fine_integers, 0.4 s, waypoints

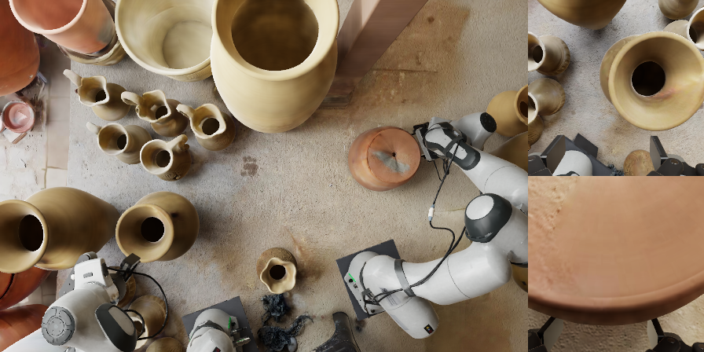R 371 -673 97, 1 31 -95, 100 4 2, 89. L 321 382 558, 4 -3 -100, 63 -78 5, 90. Camera 410 -59 1612, 4 0 -100, -35 -94 -1
37105,-67339,9674,-20136,-20995,-3426,8920,32079,38229,55772,29230,10368,487,8950

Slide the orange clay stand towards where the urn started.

36667,-62552,10271,-19864,-20430,-3924,8960,32093,38216,55775,29226,10362,483,8960
